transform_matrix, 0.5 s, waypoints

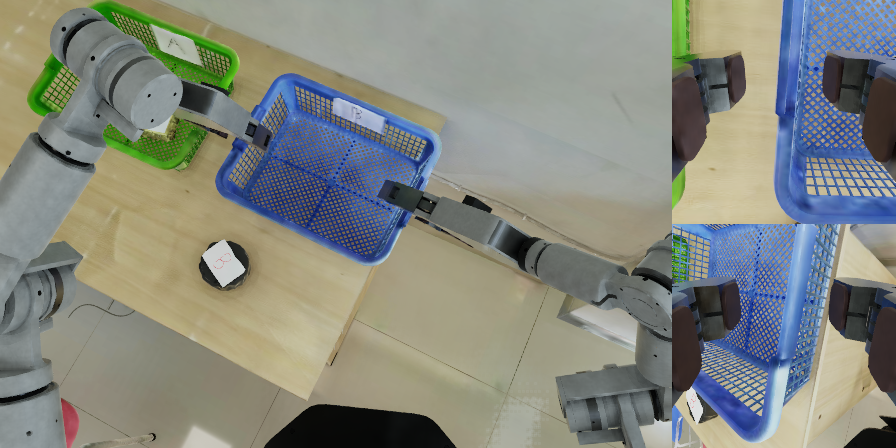R 607 -21 804, 46 55 -70, -16 -73 -67, 80. L 713 279 800, 25 -15 -96, -32 -95 7, 74. Camera 273 26 1712, 30 7 -95, 10 -99 -4
right matrix: 0.874 -0.158 0.460 0.607 -0.419 -0.726 0.546 -0.021 0.247 -0.669 -0.701 0.804; gripper: 0.080
left matrix: 0.915 -0.319 0.246 0.713 -0.289 -0.946 -0.151 0.279 0.281 0.067 -0.958 0.800; gripper: 0.074

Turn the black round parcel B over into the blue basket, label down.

right matrix: 0.876 -0.138 0.463 0.605 -0.411 -0.716 0.565 -0.029 0.253 -0.685 -0.683 0.818; gripper: 0.082
left matrix: 0.914 -0.322 0.249 0.700 -0.290 -0.944 -0.158 0.284 0.286 0.072 -0.956 0.825
